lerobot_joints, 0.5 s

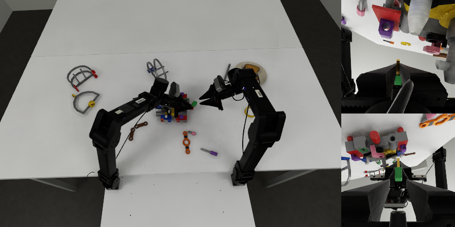R joints 2 104 91 -80 -62 -79, 318 -135 144, -7 89 -45, -98 3 21, 29. L joints -32 110 76 -6 56 21, 310 -83 104, -10 -93 -36, 98 -3 -21, 6. Camera -170 9 908, 49 0 -87, -3 -100 -2
{"right_j1.pos": 1.5, "right_j2.pos": 104.5, "right_j3.pos": 90.6, "right_j4.pos": -79.6, "right_j5.pos": -61.8, "right_j6.pos": -79.3, "right_grip.pos": 33, "left_j1.pos": -32.5, "left_j2.pos": 110.3, "left_j3.pos": 76.5, "left_j4.pos": -6.3, "left_j5.pos": 55.9, "left_j6.pos": 21.2, "left_grip.pos": 7}

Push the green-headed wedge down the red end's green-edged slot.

{"right_j1.pos": 4.8, "right_j2.pos": 102.5, "right_j3.pos": 86.3, "right_j4.pos": -70.5, "right_j5.pos": -61.7, "right_j6.pos": -72.4, "right_grip.pos": 34, "left_j1.pos": -32.5, "left_j2.pos": 110.3, "left_j3.pos": 76.5, "left_j4.pos": -6.3, "left_j5.pos": 55.8, "left_j6.pos": 21.2, "left_grip.pos": 0}
